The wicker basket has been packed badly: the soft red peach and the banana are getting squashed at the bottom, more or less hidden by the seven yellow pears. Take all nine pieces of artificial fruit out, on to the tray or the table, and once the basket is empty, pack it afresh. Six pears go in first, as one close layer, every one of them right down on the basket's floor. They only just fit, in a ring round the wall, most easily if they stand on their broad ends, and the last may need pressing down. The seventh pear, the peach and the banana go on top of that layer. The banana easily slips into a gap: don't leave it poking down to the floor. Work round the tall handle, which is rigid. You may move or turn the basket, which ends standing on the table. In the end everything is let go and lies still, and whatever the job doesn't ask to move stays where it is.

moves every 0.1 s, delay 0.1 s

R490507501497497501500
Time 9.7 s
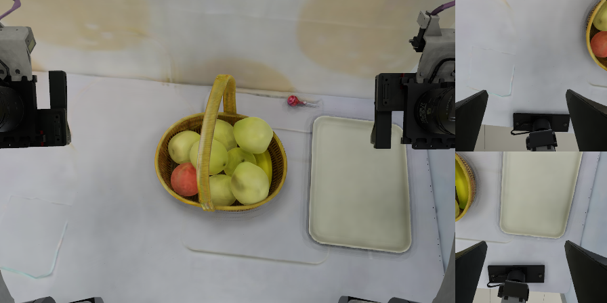C566 R568645321501587549600499500087 L429646322499588547600500503087

R480514502494495503500
R470522503491492505500
R465526504489491507500
R466524503490492507500
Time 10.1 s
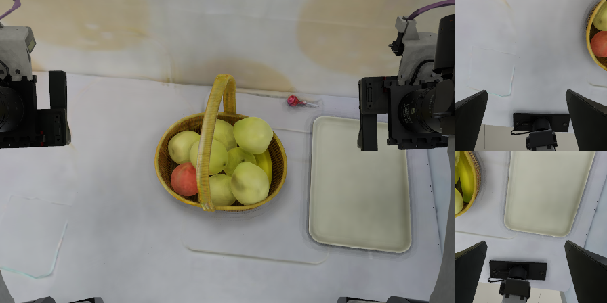C566 R561651322495591541600502508087 L429646322499588547600500503087

R464524503489492508500
R462524502489491509500
R463523501489491509500
R462523500488491509500
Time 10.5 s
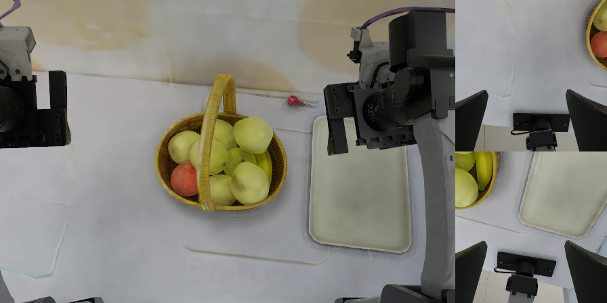C566 R549660323485595526598511519087 L429646322499588547600500503087

R460522500488491509500
R461522499488491509500
R460523499488491509500
R459523499487491509500
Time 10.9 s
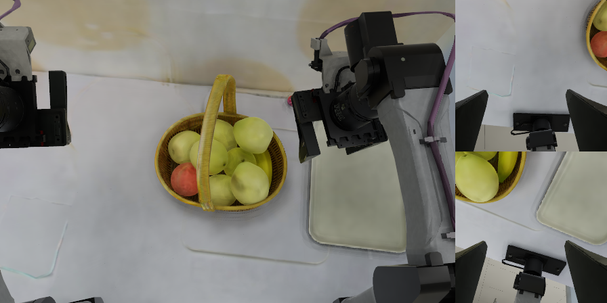C566 R538668323476597511594520527087 L429646322499588547600500503087

R460521499488492509500
R461521499488492509500
R463518499490493509500
R466516500491493508500
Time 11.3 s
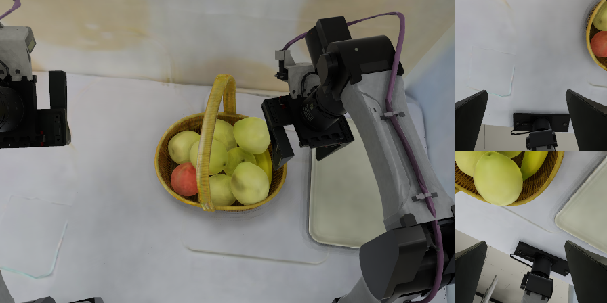C566 R529675322471596497590529532087 L429646322499588547600500503087

R472515500494495507500
R477513501496497506500
R481510500498498505500
R484510499497498504500
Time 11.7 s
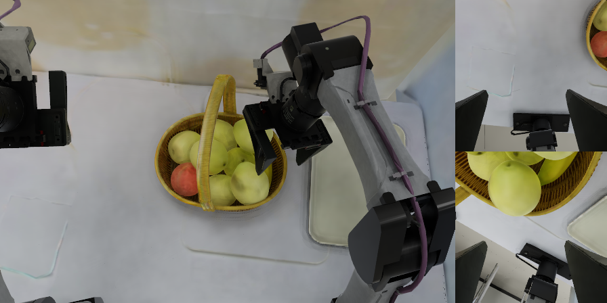C566 R523680322467594491588534535087 L429646322499588547600500503087

R487507499498499503500
R489507499
R490508499
R490508499
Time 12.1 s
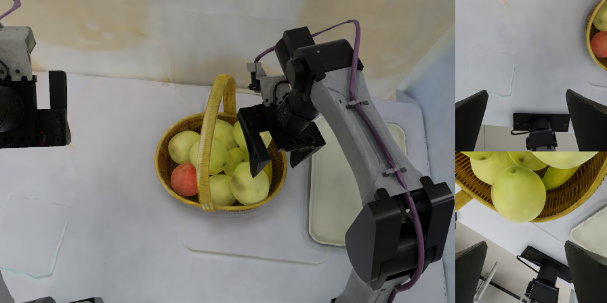C566 R521683322467594489587535535087 L429646322499588547600500503087

R490508498
R490507499
R491504498
R492500499
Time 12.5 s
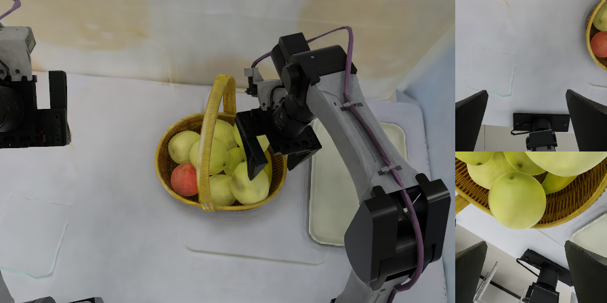C566 R520685322467594489587535535087 L429646322499588547600500503087

R492499499
R493499500
R493499500
R493499500
R493499500
R493499500
R494499499
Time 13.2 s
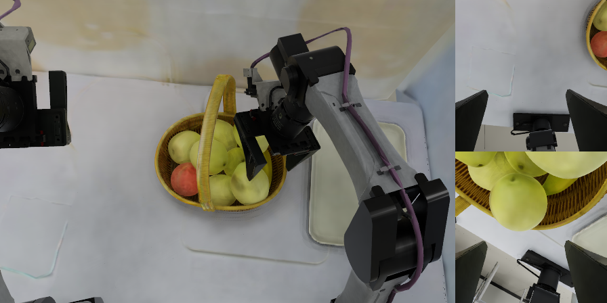C566 R519685322466593489587536535087 L429646322499588547600500503087

R496499499
R498499499
hold
hold
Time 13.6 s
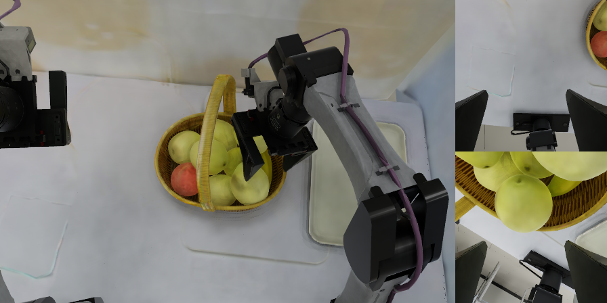C566 R518685322465593488586537534087 L429646322499588547600500503087

hold
R496507499500500500500
R492515497499501500500
R489522494
R489523493498502500500
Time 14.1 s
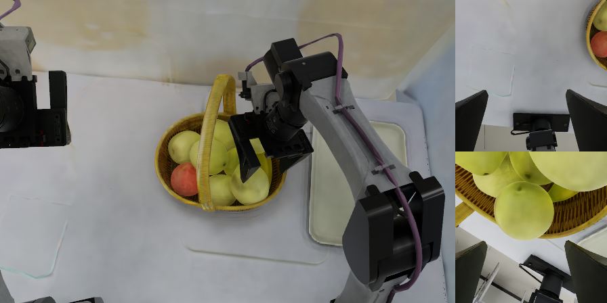C566 R516690321465593488586537535087 L429646322499588547600500503087

R492516494
R495513495
R495511498
R496511498
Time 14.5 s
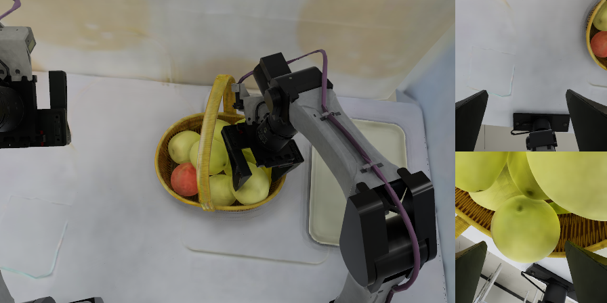C566 R513696320465593488587537533087 L429646322499588547600500503087

R496509498
R497507498
R497507498
R497507499
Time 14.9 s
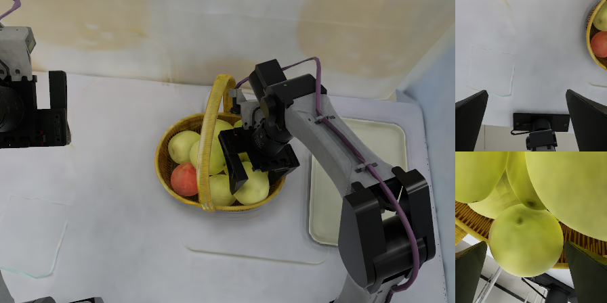C566 R512699319464593488587538533087 L429646322499588547600500503087

R498508499
R498508499
R499506499
R500504499
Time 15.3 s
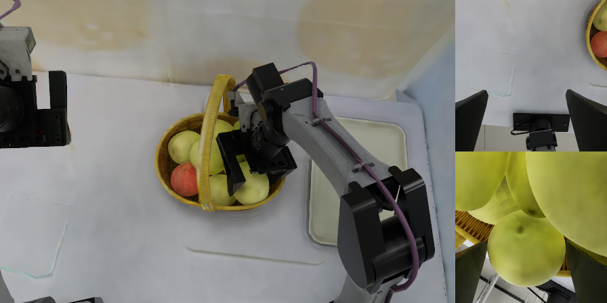C566 R511701319464593489587538533087 L429646322499588547600500503087

R500503499499500500468
R500503499499500500468
R500503499499500500481
R500502499499500500482
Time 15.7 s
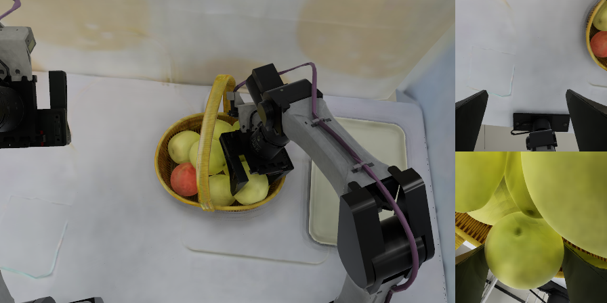C566 R511701319464593488587538533073 L429646322499588547600500503087

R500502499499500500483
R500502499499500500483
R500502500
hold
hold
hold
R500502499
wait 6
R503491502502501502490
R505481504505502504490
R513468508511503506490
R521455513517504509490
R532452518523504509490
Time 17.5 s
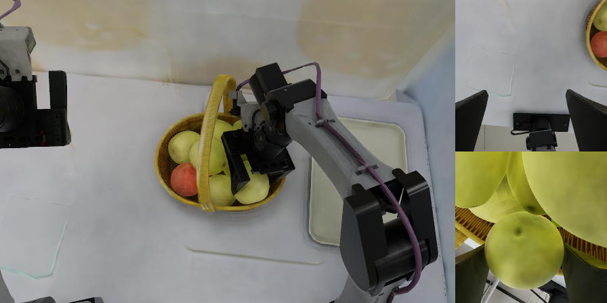C566 R514695321458591497586540532073 L429646322499588547600500503087

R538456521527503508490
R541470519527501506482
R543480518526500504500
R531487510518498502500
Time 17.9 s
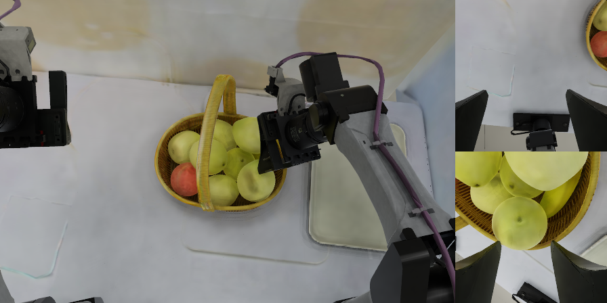C566 R525687327452585520585539536055 L429646322499588547600500503087

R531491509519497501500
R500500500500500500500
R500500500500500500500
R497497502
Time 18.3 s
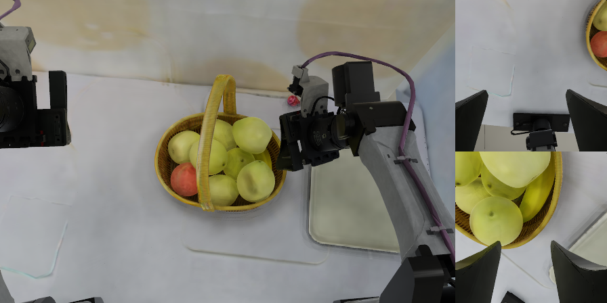C566 R529689327450584523584539539055 L429646322499588547600500503087

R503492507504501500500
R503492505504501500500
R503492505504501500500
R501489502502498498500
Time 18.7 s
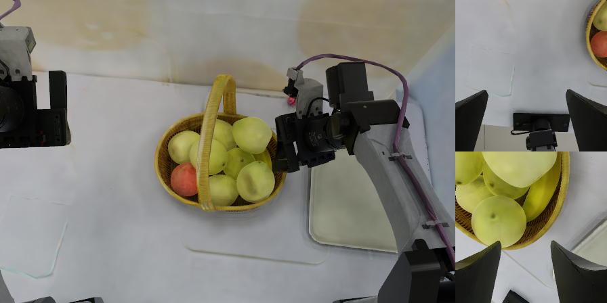C566 R529689328450583524583539539055 L429646322499588547600500503087

R499487499500495496500
R496480498499489493500
R494472501501484491500
R496470503502482490525
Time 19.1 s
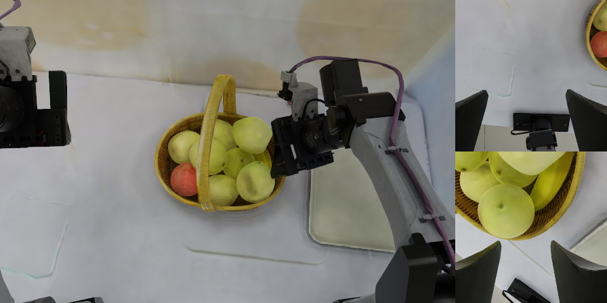C566 R526687323451587510581541541055 L429646322499588547600500503087

R498471504503482489525
R499477505504485490521
R500482505505487491507
R500491506505490493500
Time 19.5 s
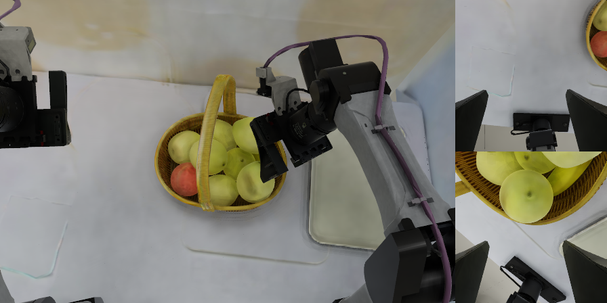C566 R523681321457590498576537553086 L429646322499588547600500503087

R499497507505493494500
R500500507505495495500
R500500507506497496500
R501500508506498497500
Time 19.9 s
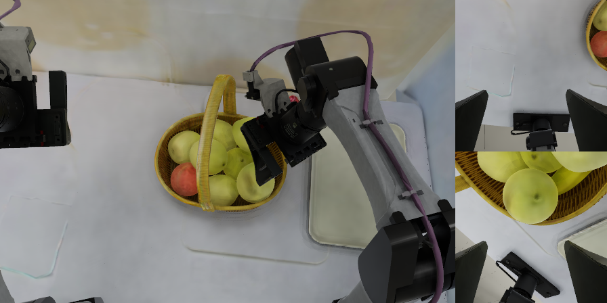C566 R522682321459591497574535557086 L429646322499588547600500503087

R502503505505499497500
R502505503503499497500
R503504501502499497500
R503501502503499497500
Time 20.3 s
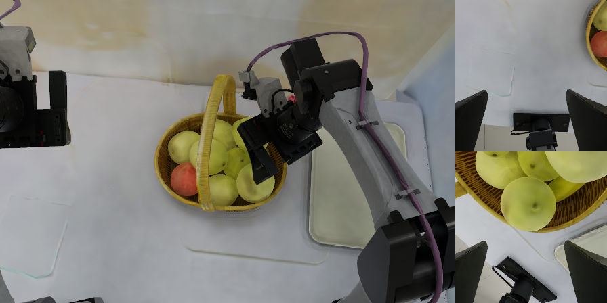C566 R521684322459591498574535558086 L429646322499588547600500503087

R504500502503500497500
R504499502503500497500
R504498502503500497500
R504497502503500497500
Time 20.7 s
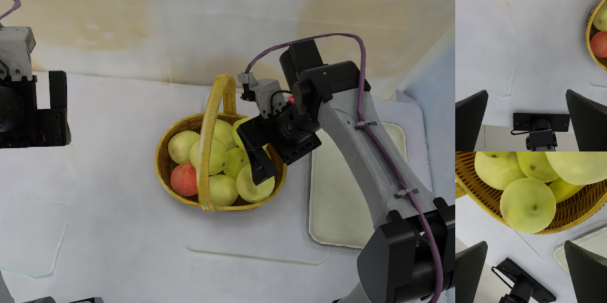C566 R521684322459591498574535558086 L429646322499588547600500503087

R505497502503500497500
R504497502502500497500
R504497502502500498500
R503497502502500498500
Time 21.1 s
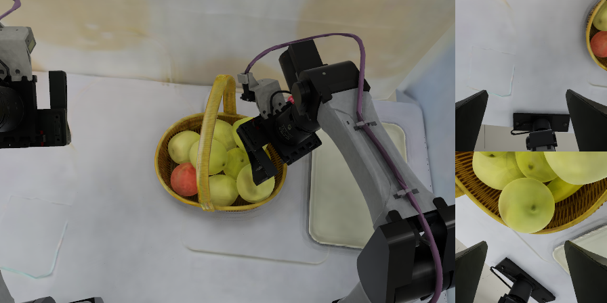C566 R521685322460592498574534558086 L429646322499588547600500503087

R503497502
R503497502
R503497502
R503496502
R503496502
R502496502
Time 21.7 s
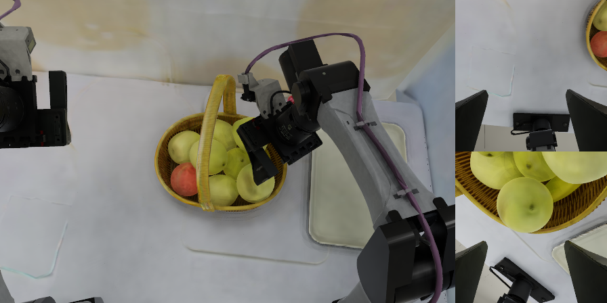C566 R522685322461592498575533558086 L429646322499588547600500503087

R501496501
R501496501
R501496501
R501496501
R501496501
R501496501
R500496501
R500496501
R500496501
R500496501
R496504501
R492512501500501501500
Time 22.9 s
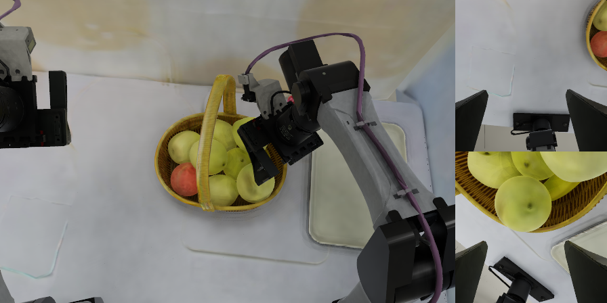C566 R522685322462592499575532558086 L429646322499588547600500503087

R488522500498501500500
R489529495495502500500
R492526494494502499500
R494527494494503499500
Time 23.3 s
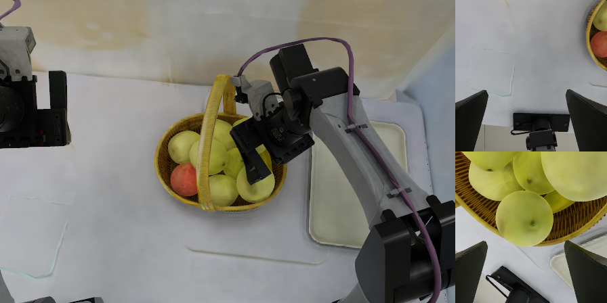C566 R518689323461592501574531559086 L429646322499588547600500503087

R494526495495502499500
R495526494495502499500
R496523494495502499500
R497521495495501499500
